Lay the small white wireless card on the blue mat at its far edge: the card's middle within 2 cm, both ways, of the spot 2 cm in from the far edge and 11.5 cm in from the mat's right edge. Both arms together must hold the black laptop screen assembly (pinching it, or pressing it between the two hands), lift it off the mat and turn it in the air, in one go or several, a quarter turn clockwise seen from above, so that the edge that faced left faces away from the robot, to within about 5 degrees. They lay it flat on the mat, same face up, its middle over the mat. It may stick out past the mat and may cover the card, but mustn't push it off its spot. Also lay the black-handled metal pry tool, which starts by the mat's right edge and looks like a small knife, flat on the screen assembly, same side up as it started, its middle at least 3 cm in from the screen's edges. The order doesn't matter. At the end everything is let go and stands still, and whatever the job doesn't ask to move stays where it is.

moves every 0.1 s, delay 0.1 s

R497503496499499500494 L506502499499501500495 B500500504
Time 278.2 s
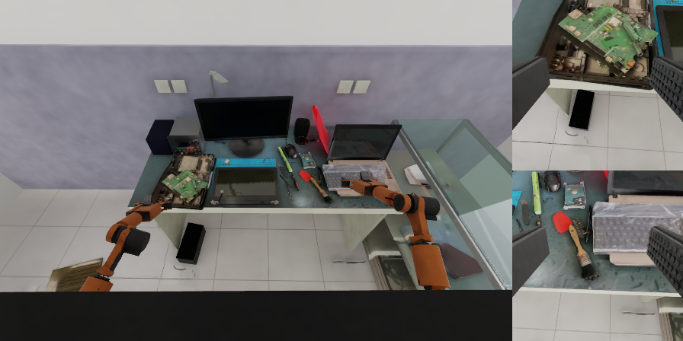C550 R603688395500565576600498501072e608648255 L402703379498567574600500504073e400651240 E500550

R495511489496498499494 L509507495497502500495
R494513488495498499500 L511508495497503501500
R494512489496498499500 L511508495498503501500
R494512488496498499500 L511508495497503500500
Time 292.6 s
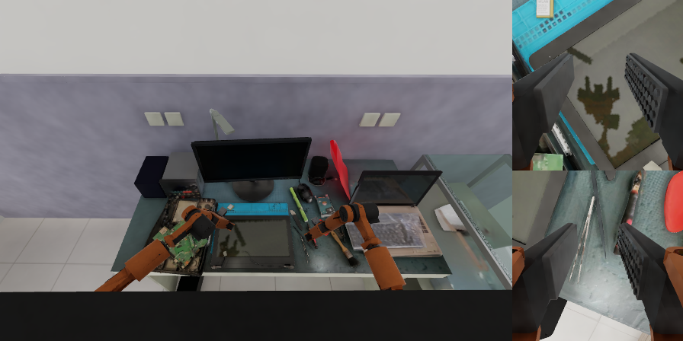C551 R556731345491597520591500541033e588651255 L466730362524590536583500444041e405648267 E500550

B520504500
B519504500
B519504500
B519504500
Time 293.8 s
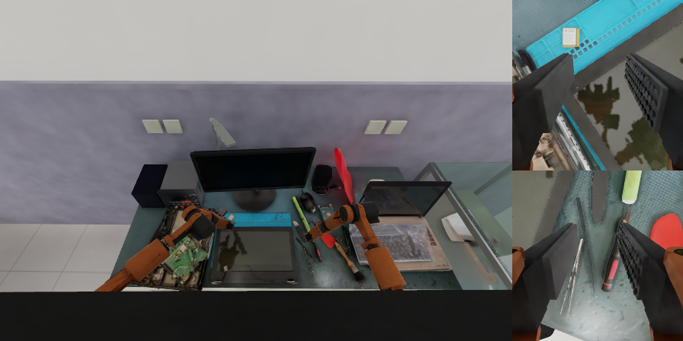C551 R560729346491597520591500542033e593648256 L470727361523590536583500445041e410646266 E500550

B519505500
B519504500
B519504500
B519504500
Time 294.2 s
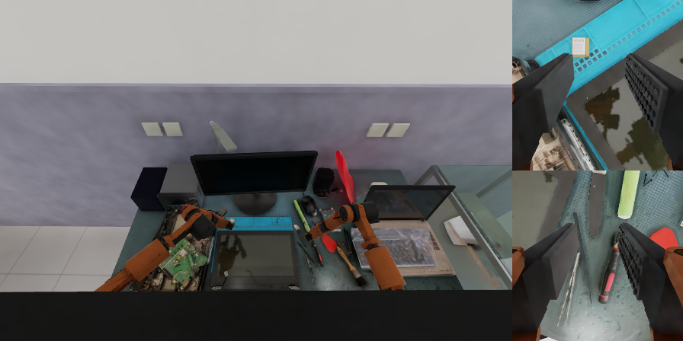C550 R560729350490597520591500542033e594649260 L470728365523590536584500445041e411646269 E500550

B519504500
B519504500
B519504500
B519504500
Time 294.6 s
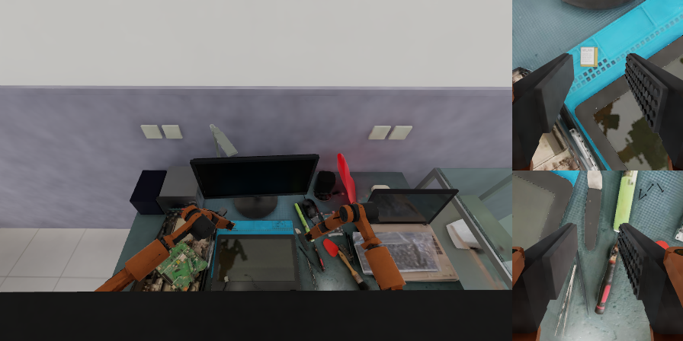C551 R553730347491597520591500542033e586649257 L463728362523590536583500445041e403646267 E500550

B515503500
B510503500
B505502500
hold
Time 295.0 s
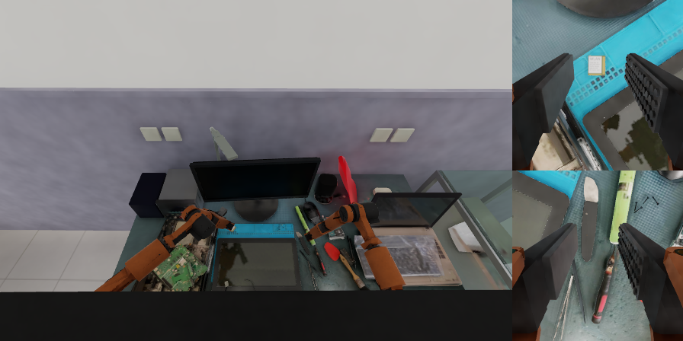C550 R558731347490597520590500543033e592651258 L468730362523590536584500446041e409648265 E500550

hold
hold
R499505499498500499500 L501506501
R498511499496500499500 L501512502
R497513500496500499500 L501513502
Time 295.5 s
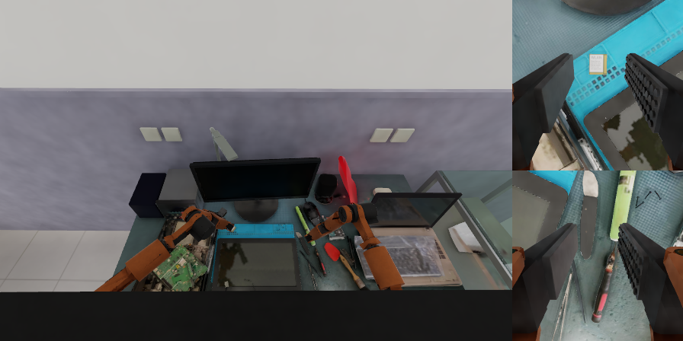C550 R558734346492598517590501543033e591650259 L468733361523591536584500446041e410648266 E500550

R497513501496500498500 L501512503
R497512501496501498500 L501512503
R497510501497501499500 L501511503
R497510500497500499500 L501510502
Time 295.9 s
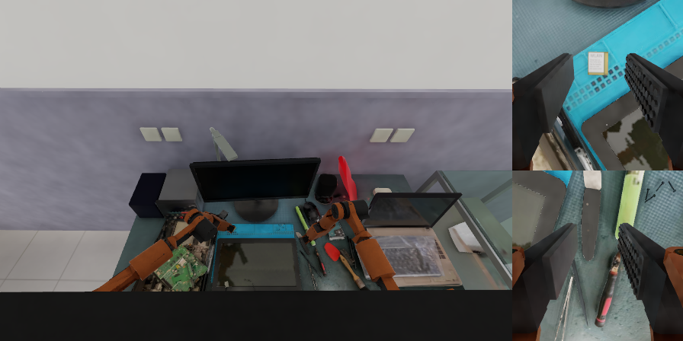C550 R557739346494599512591501542033e589649264 L468738362523591536584500446041e411647267 E500550

R498506500 L501506501
R498504501499500499500 L501506501e495498505
R499507500498500499500 L501507502e495498506
R498507500 L500507502
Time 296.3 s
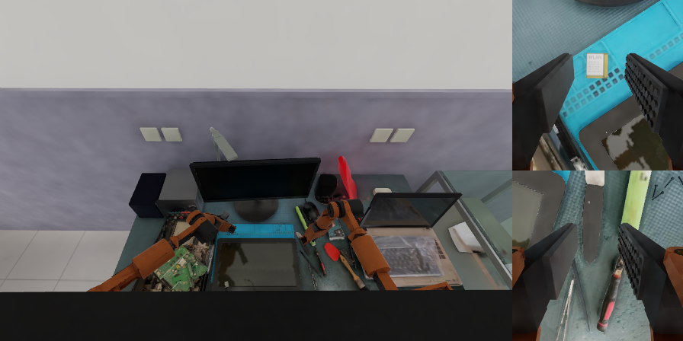C550 R557742346495600508591501542033e587648267 L469741363523591536584500446041e411647268 E500550

R499506500498501499500 L500506501501501500500
R499506500 L501506501
R498505501499500499500 L501506502
R498505500498500499500 L500505501
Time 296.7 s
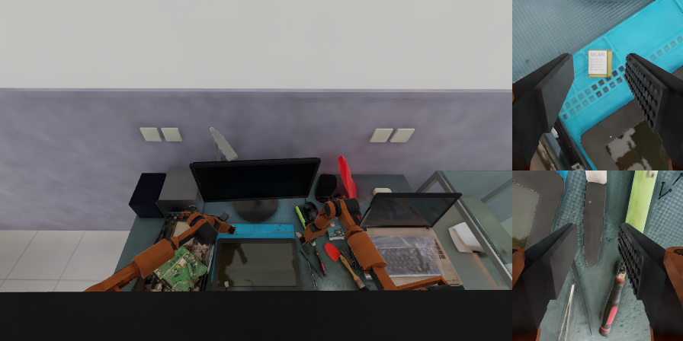C550 R556745346497600506591501541033e585647270 L469744363523590536584501446041e411646269 E500550

R498504501 L500504501
R499503501 L500504501
R499504500499500500500 L501503501
R499504500498500499500 L501503501e497498506
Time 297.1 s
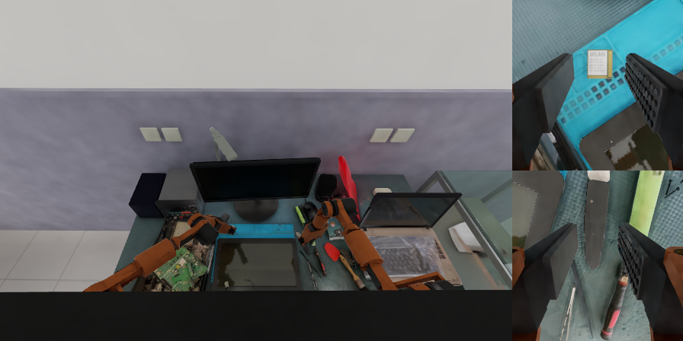C550 R556747345498600504591501541033e584645272 L469746364523590536584501445041e412646271 E500550

R499503501 L501504501e496497506
R499503501 L499504501
R499504500499500500500 L500504501
R499504500498500499500 L501504501
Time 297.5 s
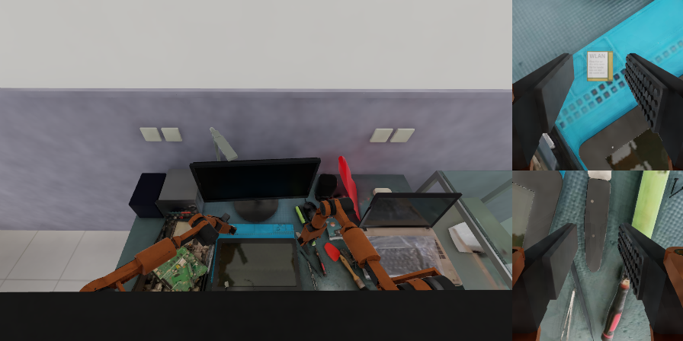C550 R555749345498600502591501541033e583645274 L469747364523590536584501445041e411645272 E500550

R499504500 L500504501
R499503501 L500504501
R499502500499500500500 L500503501
hold
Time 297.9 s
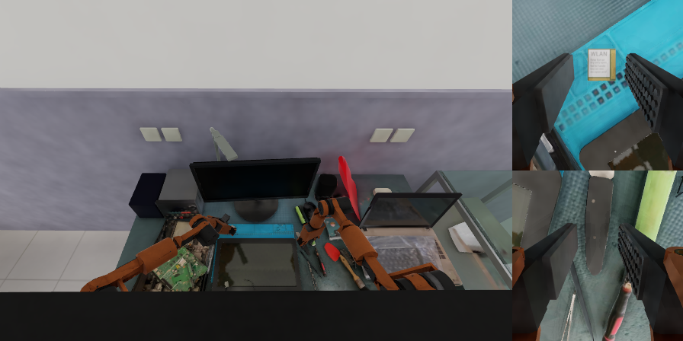C550 R555751345499600500591501541033e582643276 L469749365523590536584501445041e412645273 E500550

hold
hold
hold
R499501501 L501500501
R498502503 L502501502
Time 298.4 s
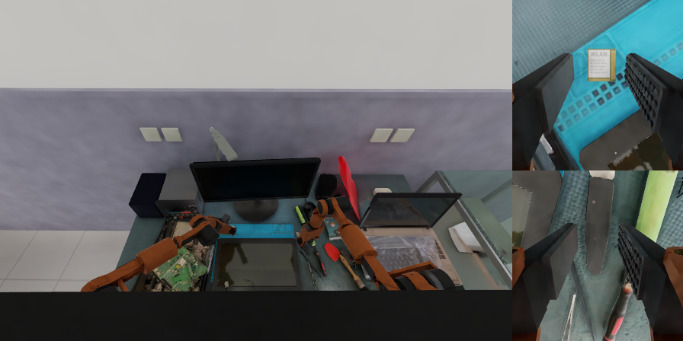C550 R555751346499600500591501541033e582643277 L469749365523590536584501445041e413645273 E500550

R498502504 L503502502
R498502504 L503501502
R498502503 L502501502
R499501503 L502501502
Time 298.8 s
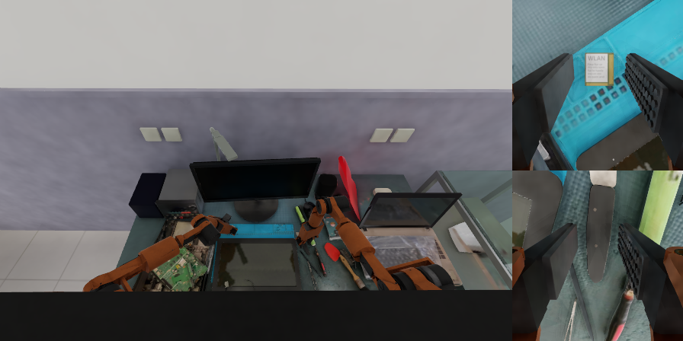C550 R554752347499600500591501541033e581642279 L470750365523590536583501445041e414644274 E500550

R500502502 L502502502
R500503501 L501503502e498497507
R500503500 Le496497507
R500503500
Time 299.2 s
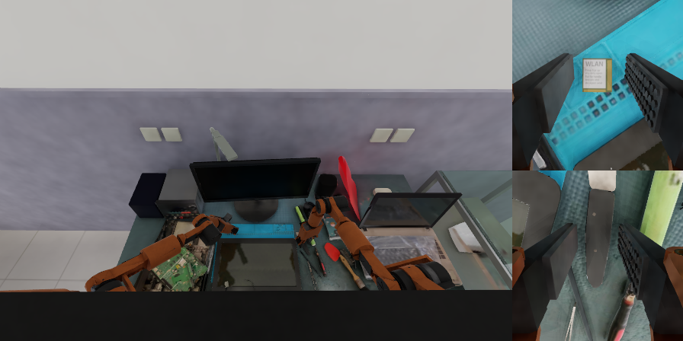C550 R554753347499600500591501541033e580641280 L471751366523590536584501445041e414643276 E500550

hold
R500501500
R500501500
R500501500
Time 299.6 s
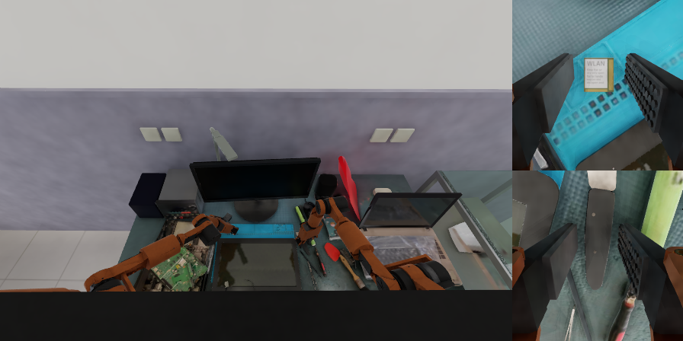C550 R554754347499600500591501541033e580641280 L471751366523590536584501445041e413643277 E500550

R500501500
R500502500
hold
R500501500 Le495498504
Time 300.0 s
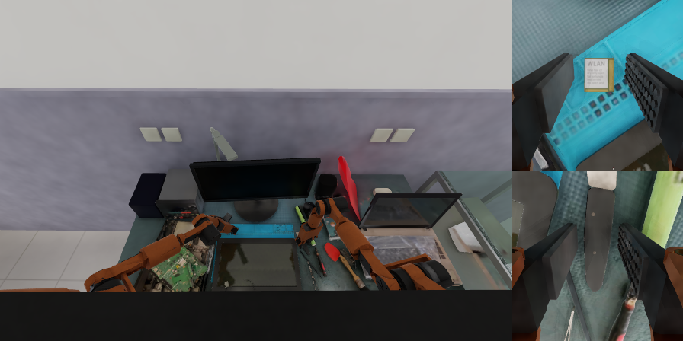C550 R554754347499600500591500541033e580641281 L471751366523590536584501445041e413643277 E500550

R500500500
L500500500
hold
hold
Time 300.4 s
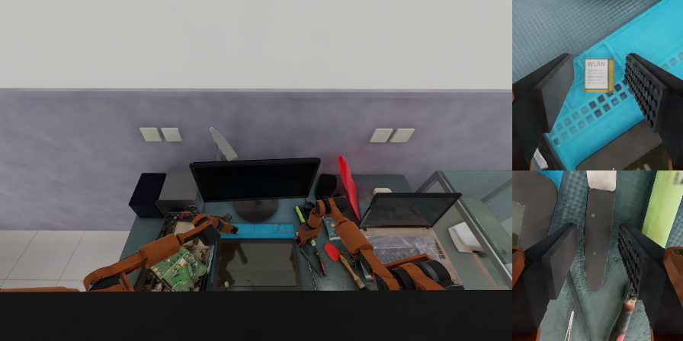C550 R554754348499600500591500541033e580641281 L471751367523590536584501445041e413643278 E500550

hold
hold
hold
hold
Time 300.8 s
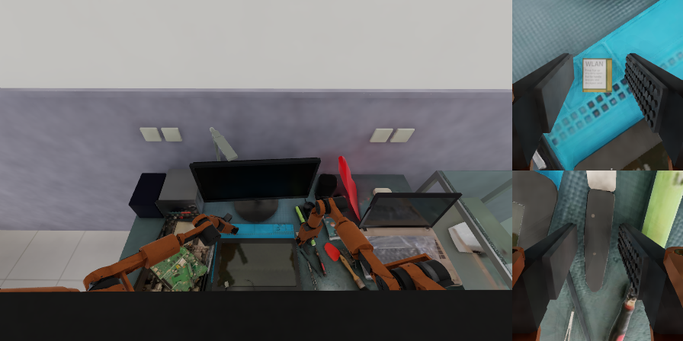C550 R554754348499600500591500541033e580641281 L471751366523590536584501445041e413643278 E500550

hold
L500501500
L500501501
L501501501
L501502501
